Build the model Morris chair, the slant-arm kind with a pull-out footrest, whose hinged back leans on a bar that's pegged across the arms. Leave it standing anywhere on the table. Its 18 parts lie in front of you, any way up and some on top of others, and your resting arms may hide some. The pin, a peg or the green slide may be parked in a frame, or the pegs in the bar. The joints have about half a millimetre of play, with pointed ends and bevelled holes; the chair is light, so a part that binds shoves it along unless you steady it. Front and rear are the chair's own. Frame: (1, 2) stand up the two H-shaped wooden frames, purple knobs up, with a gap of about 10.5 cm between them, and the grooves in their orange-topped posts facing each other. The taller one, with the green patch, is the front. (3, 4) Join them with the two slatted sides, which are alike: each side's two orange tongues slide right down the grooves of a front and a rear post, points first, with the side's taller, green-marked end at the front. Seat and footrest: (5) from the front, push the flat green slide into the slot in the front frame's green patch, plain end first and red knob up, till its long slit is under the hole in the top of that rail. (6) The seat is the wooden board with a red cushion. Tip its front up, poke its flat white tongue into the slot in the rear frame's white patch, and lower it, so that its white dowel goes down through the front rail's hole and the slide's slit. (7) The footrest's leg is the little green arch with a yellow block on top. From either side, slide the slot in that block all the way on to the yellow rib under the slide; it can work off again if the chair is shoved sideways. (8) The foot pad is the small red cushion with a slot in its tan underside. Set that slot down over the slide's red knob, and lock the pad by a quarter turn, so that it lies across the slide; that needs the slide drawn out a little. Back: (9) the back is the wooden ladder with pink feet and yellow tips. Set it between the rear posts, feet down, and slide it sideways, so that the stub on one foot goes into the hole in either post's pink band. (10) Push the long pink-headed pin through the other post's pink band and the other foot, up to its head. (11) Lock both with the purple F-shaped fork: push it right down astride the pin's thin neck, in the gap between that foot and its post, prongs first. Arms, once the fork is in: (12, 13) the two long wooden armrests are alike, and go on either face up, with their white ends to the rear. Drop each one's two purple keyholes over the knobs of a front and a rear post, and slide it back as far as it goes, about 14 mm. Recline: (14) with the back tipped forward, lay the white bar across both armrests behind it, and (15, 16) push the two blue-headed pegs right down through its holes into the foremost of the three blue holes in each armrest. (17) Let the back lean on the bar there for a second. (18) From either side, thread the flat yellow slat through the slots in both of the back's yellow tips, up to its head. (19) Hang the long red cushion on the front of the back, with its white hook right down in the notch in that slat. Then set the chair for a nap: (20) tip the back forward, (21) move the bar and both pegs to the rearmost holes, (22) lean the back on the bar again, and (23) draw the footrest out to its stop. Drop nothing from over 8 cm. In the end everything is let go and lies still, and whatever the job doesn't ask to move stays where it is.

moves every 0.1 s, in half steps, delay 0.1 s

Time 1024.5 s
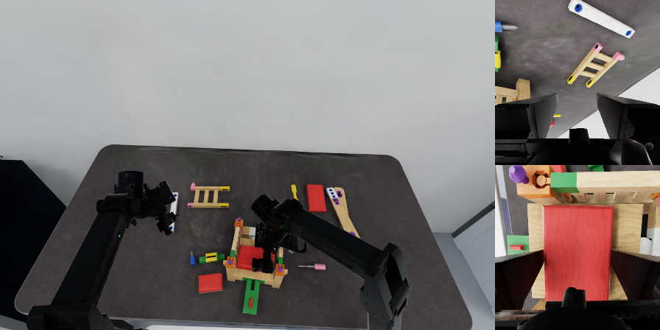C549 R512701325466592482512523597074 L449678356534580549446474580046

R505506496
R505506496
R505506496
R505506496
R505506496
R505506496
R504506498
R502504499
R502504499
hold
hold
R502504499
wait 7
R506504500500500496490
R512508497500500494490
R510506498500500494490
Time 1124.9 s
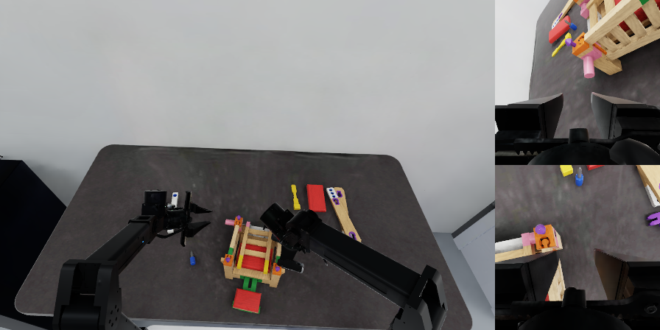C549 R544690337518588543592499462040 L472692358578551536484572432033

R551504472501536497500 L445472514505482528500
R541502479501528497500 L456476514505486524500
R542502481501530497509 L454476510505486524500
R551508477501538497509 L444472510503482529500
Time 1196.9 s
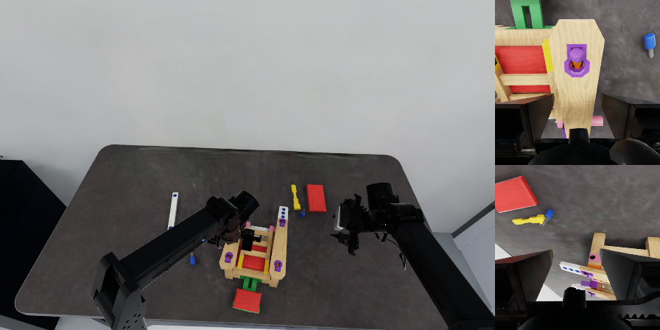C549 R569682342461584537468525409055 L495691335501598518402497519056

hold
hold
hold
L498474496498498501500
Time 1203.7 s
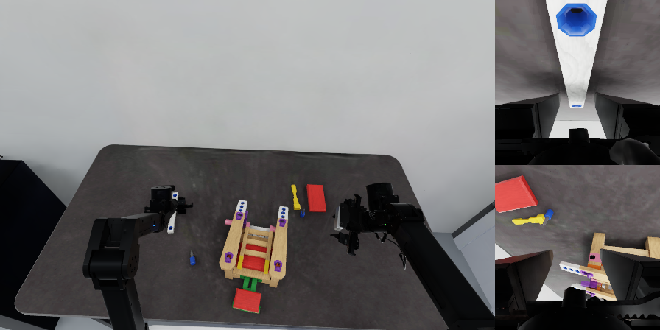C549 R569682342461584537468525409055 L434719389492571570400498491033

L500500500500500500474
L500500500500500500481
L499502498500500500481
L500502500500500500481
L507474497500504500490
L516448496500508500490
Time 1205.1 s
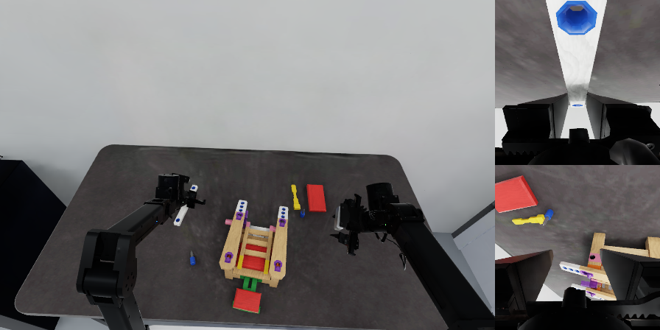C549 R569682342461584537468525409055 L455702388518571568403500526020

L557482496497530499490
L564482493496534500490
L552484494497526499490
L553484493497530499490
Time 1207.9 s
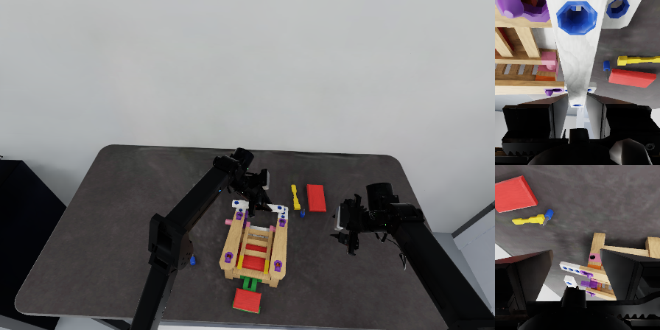C549 R569682342461584537468525409055 L526685362569572489510506599020

L517504482495508498490
L514506481493508499490
L512504482493506499490
L507502486496504500490
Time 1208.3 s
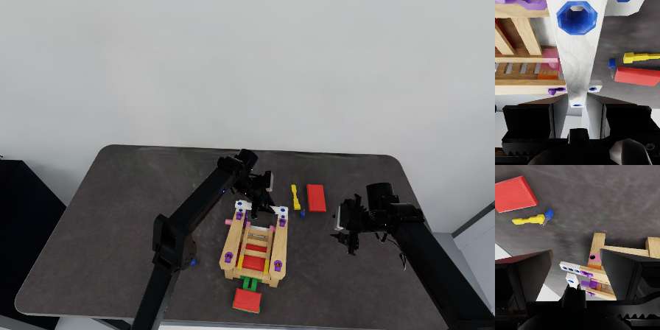C549 R569682342461584537468525409055 L528686361569571486514506599020

L504500488
L503500490
L503502490
L503502490
L503500490
L501500491
L501502491
L501502491
L501500493
L501500493
L501500491
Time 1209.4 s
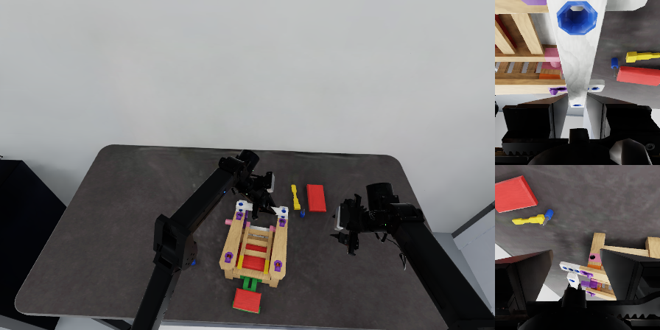C549 R569682342461584537468525409055 L529686360568571485515506599020

L501502491
L501502491
L501502491
L501502491
L501502491
L501502491
L501502491
L502500495
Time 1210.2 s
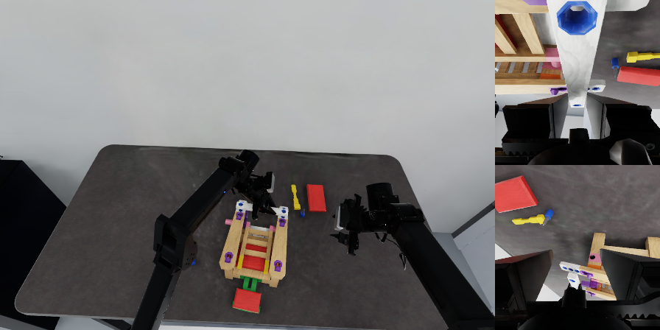C549 R569682342461584537468525409055 L529686359568571484515507599020

hold
hold
hold
hold
hold
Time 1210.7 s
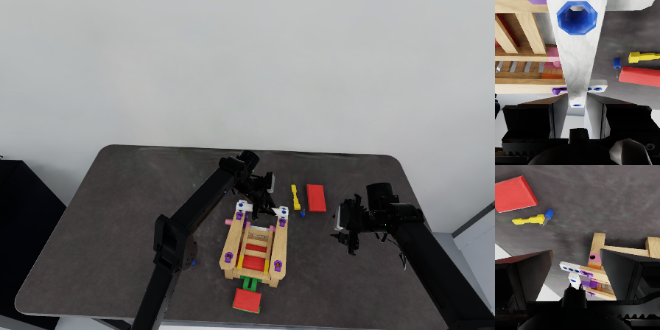C549 R569682342461584537468525409055 L529686359568571484515508599020

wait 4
L500504500
L501508502501498497490
L501514502
L502514504
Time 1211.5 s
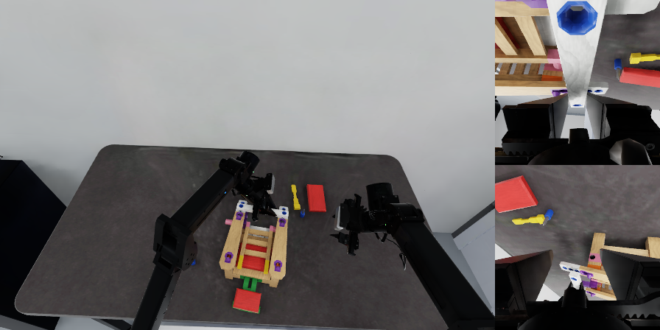C549 R569682342461584537468525409055 L529687359569571483516508598020

L500504504
L499504503
L498508501
L498508501
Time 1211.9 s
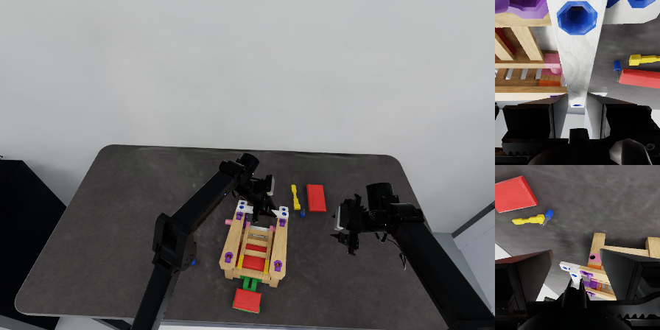C549 R569682342461584537468525409055 L529689359570570484516507599020

L498514501
L498520501
L500500500500500500490
hold
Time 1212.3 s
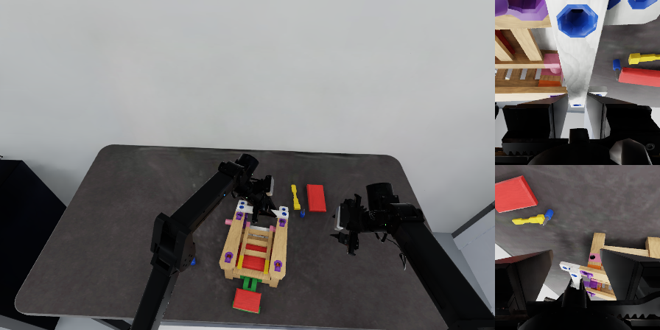C549 R569682342461584537468525409055 L529689359571569485516506599020

hold
hold
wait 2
L494502502502500499490
L493498503
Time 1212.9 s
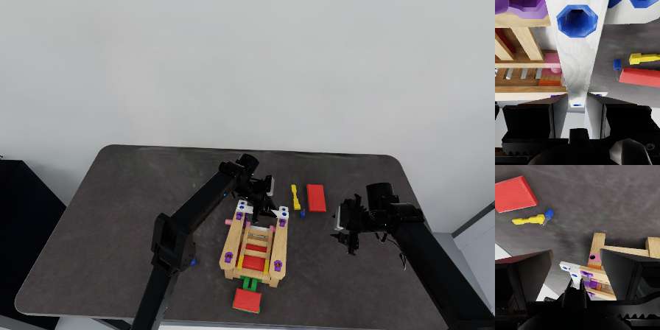C549 R569682342461584537468525409055 L530689359570569484516506599020

L493498503
L494500502
L496500500502500499518
L497500499502500499518
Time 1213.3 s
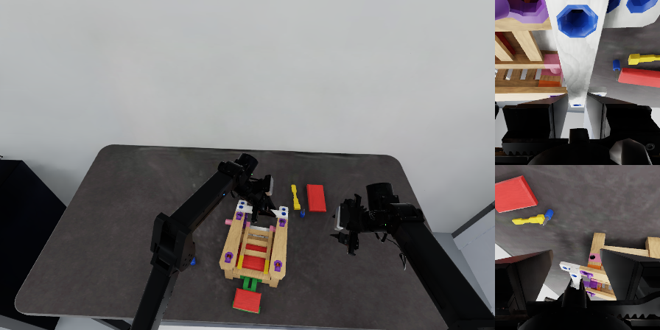C549 R569682342461584537468525409055 L529689359571569485516506599021

L498498501502500499514
L499496503
L498496501
L498496501
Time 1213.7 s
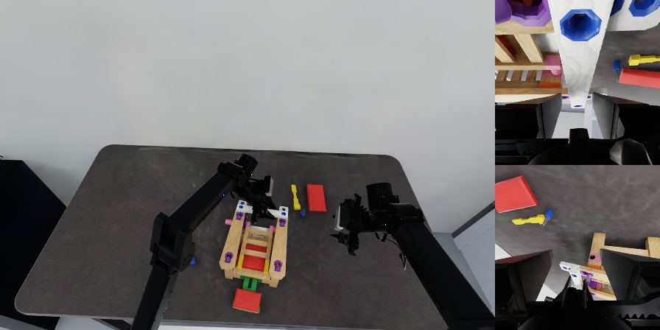C549 R569682342461584537468525409055 L529689359571569484516506599036

L498496501
L488476503
L477454503498500501500
L457450485505506507500
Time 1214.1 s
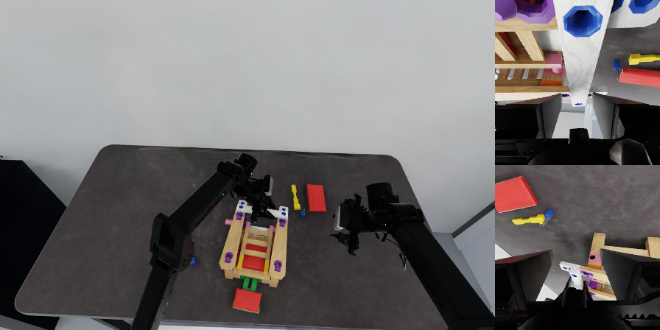C549 R569682342461584537468525409055 L528687359571569485516506599036

L444466463510514513500
L439476451514520518500
L437484452518522517500
L431494453518522518500
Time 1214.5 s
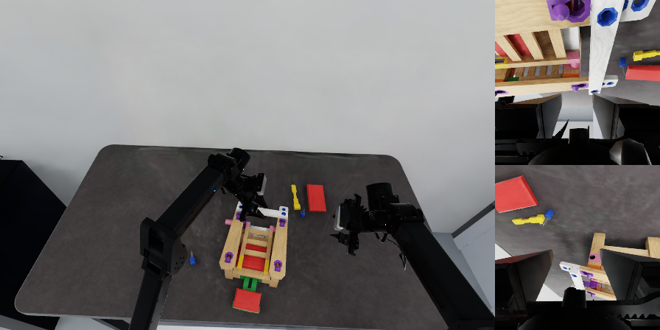C549 R569682342461584537468525409055 L519679353564575484523501597036

L438498460518520517500
L440500460518520517500
L437504457518522517500
L444502463517520515500
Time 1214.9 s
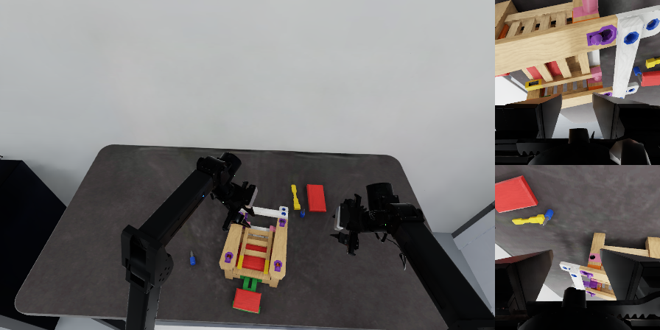C549 R569682342461584537468525409055 L508679345553583485536494593036

L443506465518520517509
L437510461520522518509
L447508470517518515505
L446512474519522516500
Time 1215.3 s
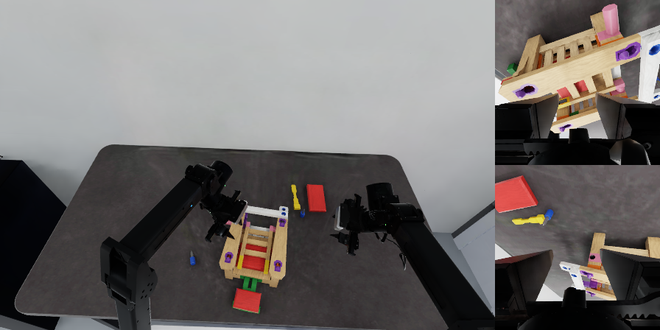C549 R569682342461584537468525409055 L497680337543590488548489587044

L440518469521526520500
L453512476515518515500
L456514481517518515500
L445524477521524520500
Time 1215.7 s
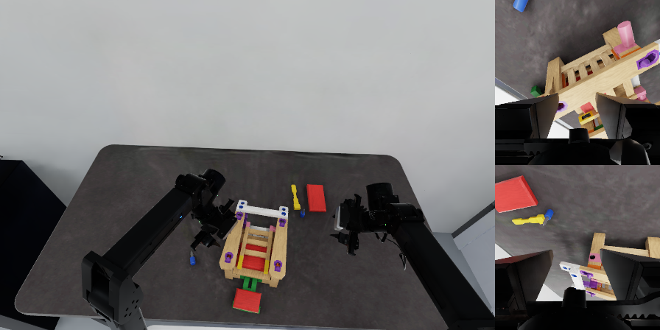C549 R569682342461584537468525409055 L488683332532594493560485578044

L436530476525528524500
L440532481525530524500
L445538488525530524492
L447540491527530524492
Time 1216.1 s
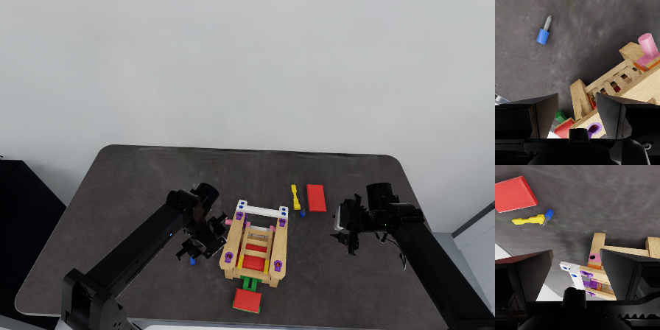C549 R569682342461584537468525409055 L477689327518598502575485565043

L452544498527530524495
L453546502527532524500
L457552507525530524500
L463550509524528522500
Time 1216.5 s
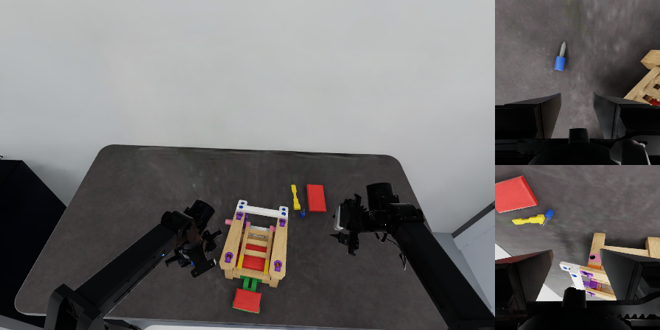C549 R569682342461584537468525409055 L468699325505599515587488548037

L473534509519520516500
L481528508515514511500
L485528506513512510500
L486528503510510509500
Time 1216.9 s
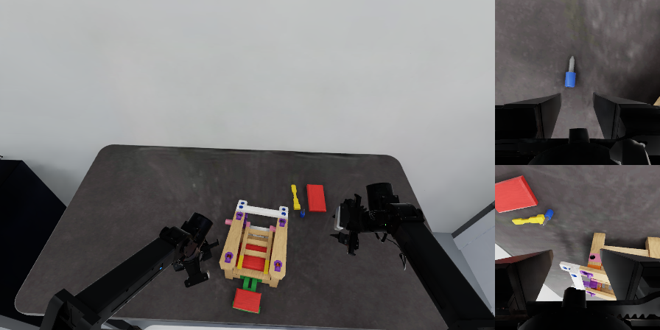C549 R569682342461584537468525409055 L463707326498597525593493536037

L489522505509508507500
L491516504507508506500
L491514504507506506500
L490514502504506505500
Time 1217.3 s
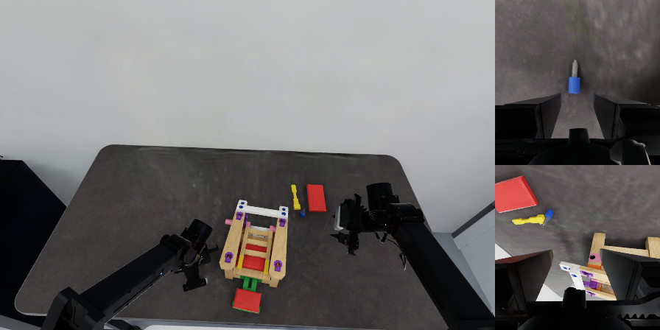C549 R569682342461584537468525409055 L462711327495595530595495531037

L489514500504506505500
L489514500504504505500
L491510499504502505500
L494504500
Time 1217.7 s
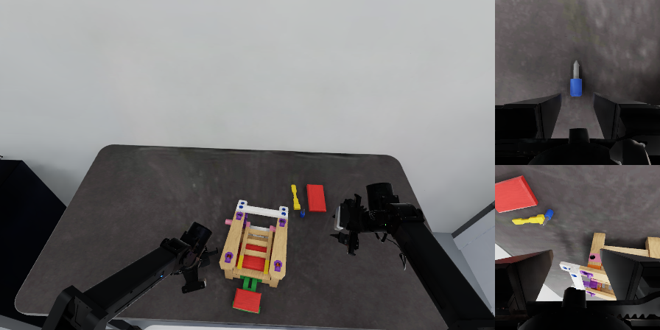C549 R569682342461584537468525409055 L461714327495595531596496528037

L496502500
L495502498
L495500498
L495500498
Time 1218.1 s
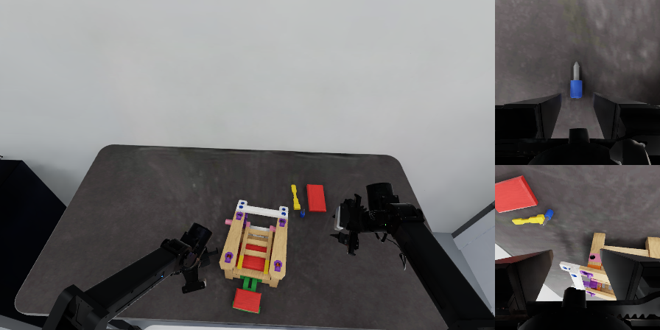C549 R569682342461584537468525409055 L461714327494595532596496528037

L495500498
L495500498
L495500498
L495500498
L497500497
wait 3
L496510502
L495518504
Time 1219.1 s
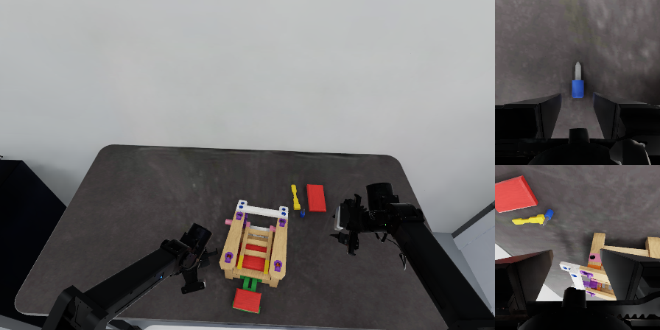C549 R569682342461584537468525409055 L460715327494594532596497528037

L496520506
L498514505500502500500
L500512504
L502514504
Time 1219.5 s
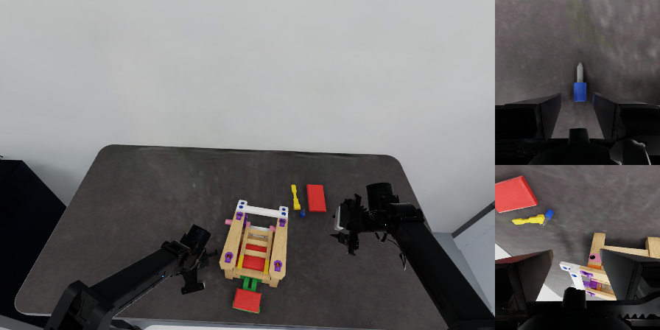C549 R569682342461584537468525409055 L459718327493594532596498527037

L502516506
L502512506
L502506504
L498502501
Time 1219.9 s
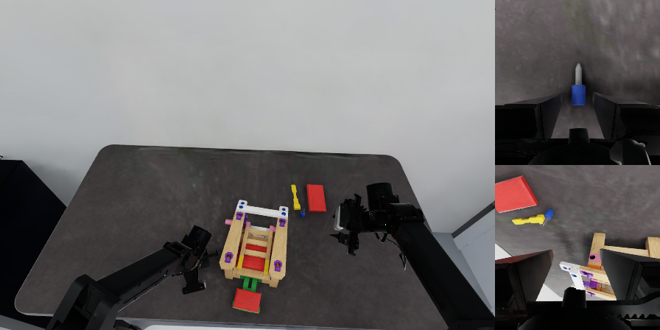C549 R569682342461584537468525409055 L460720328493594532596498527037

L498500501500500500463
L496498502502500499463
L497496503502500499478
L499498503500500500485
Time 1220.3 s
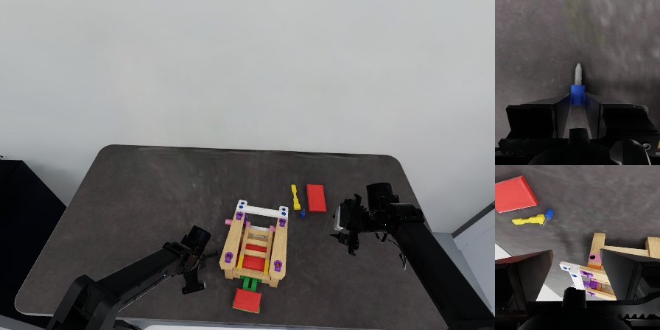C549 R569682342461584537468525409055 L459720328493594533596498527016

L500500500500500500485
L501498502500500500485
L504468505498498496490
L507438508497496493490
L520426518491488482490
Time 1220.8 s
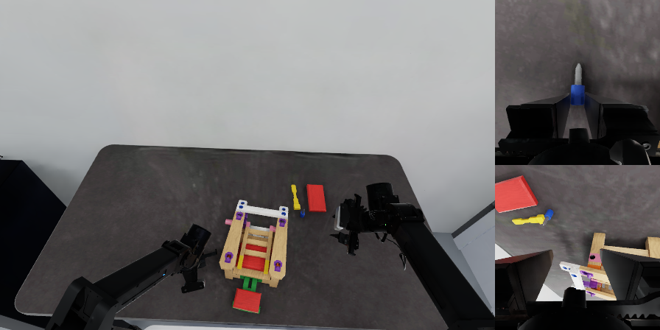C549 R569682342461584537468525409055 L460717329494594533596497527016

L530432520482480473490
L536444520476476469490
L538450519476476467490
L538456519474476468490
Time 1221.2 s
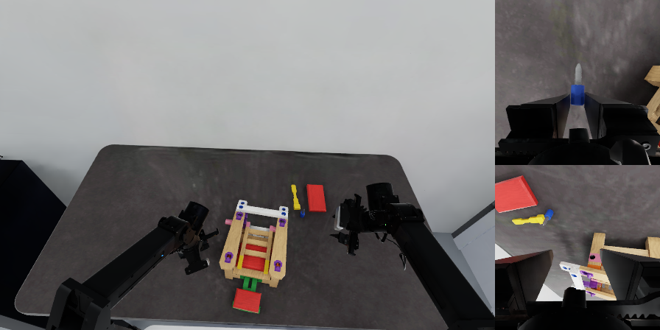C549 R569682342461584537468525409055 L465703335506597524591485538016

L539456521474476468490
L539458521474474468490
L539458521474474468490
L539460521472474468490
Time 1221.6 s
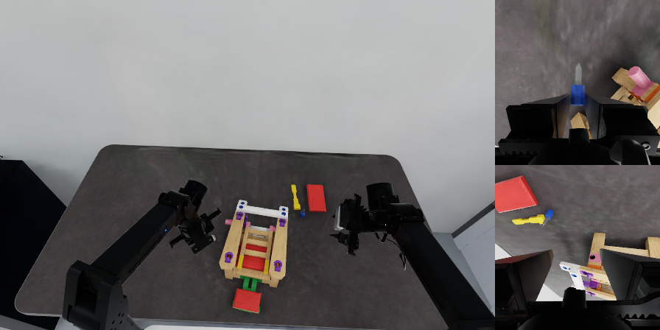C549 R569682342461584537468525409055 L472695340522597512580475554016

L539462521472474468490
L538464519471474471490
L539464521471474471490
L539466521468474470490
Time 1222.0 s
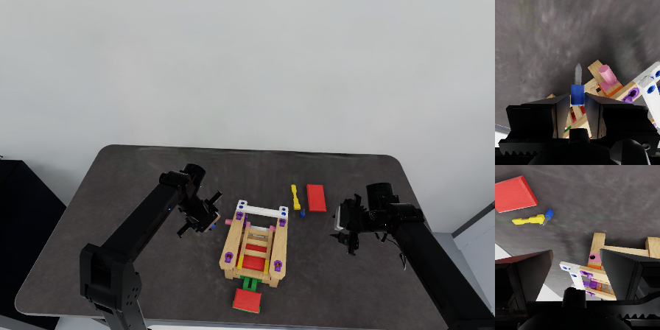C549 R569682342461584537468525409055 L479688346538592502566471570016

L539468521468474470490
L539470521468474470490
L540470523467474472490
L540472523467476472490
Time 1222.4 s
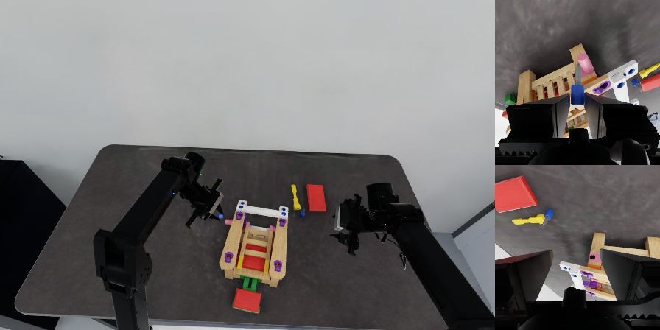C549 R569682342461584537468525409055 L486682352554584493549475583016

L540472523466476471490
L538474523464476471490
L538476525464476471490
L525484514475484482490
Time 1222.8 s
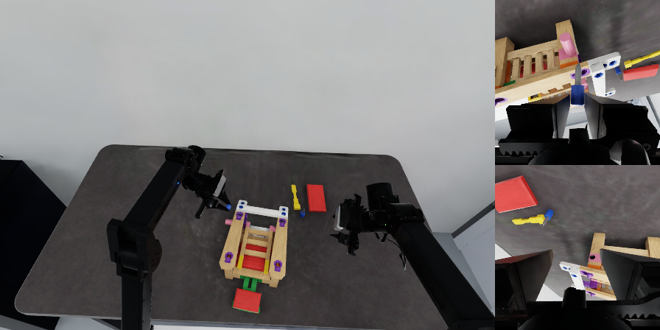C549 R569682342461584537468525409055 L492678358568572487534485593016

L522486512478486483490
L523486514477486481490
L524488516477486481490
L515490511484492487490
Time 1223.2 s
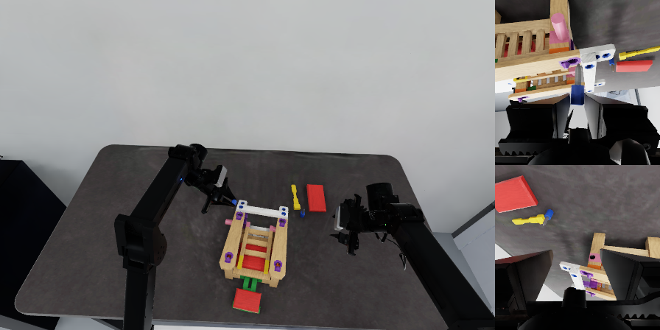C549 R569682342461584537468525409055 L496676361576563484524495597016

L513492510487492488490
L513496510487492488490
L514498514486492486490
L516498513486492486490
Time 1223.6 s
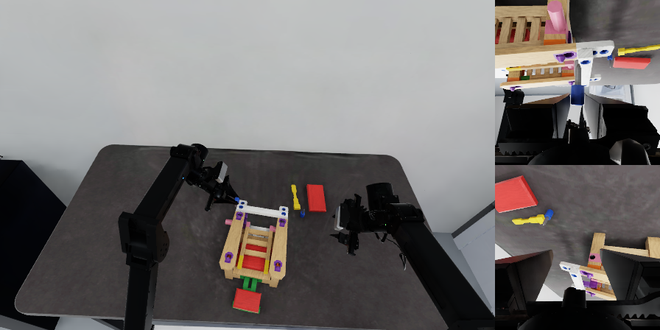C549 R569682342461584537468525409055 L498675363580558483520501598016

L516498513486492486490
L513496512489492489490
L507496508493496492490
L504496505496498495490
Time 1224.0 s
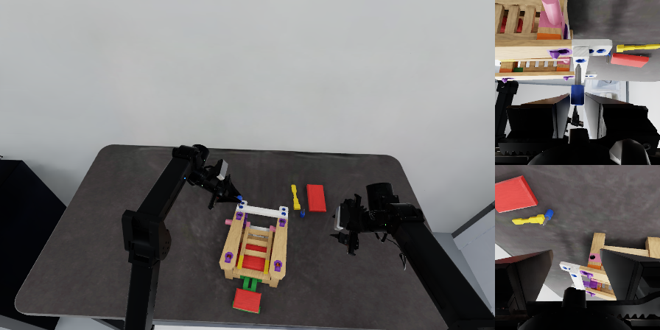C549 R569682342461584537468525409055 L500676364583553483516506599016

L503498503
L503498501
hold
L503498501
L503498501
L503498501
L503498501
L503498501
L503498501
L503498501
hold
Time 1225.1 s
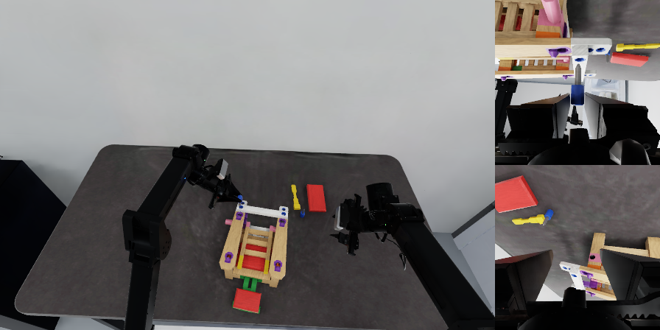C549 R569682342461584537468525409055 L500675365584552483516507599016

hold
hold
hold
hold
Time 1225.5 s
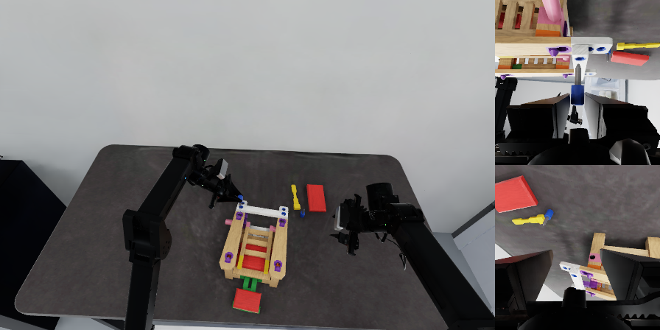C549 R569682342461584537468525409055 L500675365584551483516508598016

hold
L503504503499500498490
L508508503
L508508503
L506510500
L503516497
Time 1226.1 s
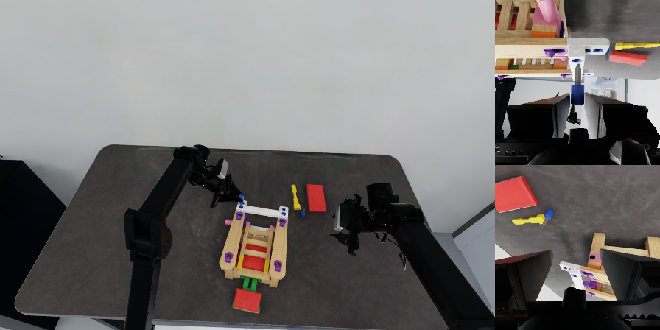C549 R569682342461584537468525409055 L501676366585550483515507599016

L500518496
L501514493
L500506496
L500504496
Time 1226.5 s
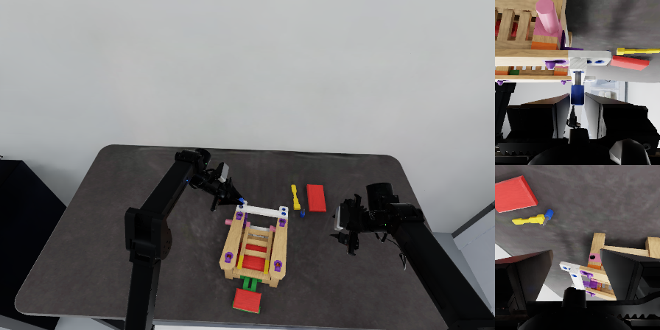C549 R569682342461584537468525409055 L501680365585550482515509598016

L501508493
L500508496
L501510497
L501514497
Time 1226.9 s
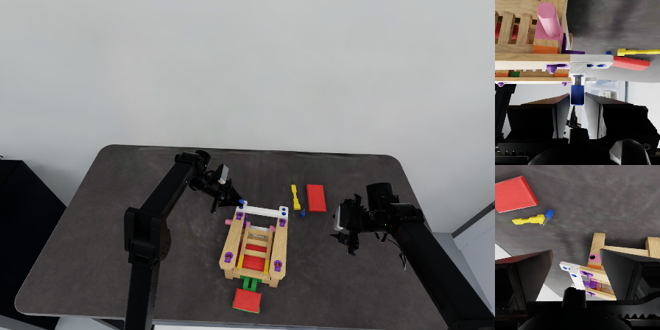C549 R569682342461584537468525409055 L501681364585550482515509598016

L501514497
L501514497
L501518497
L501520497
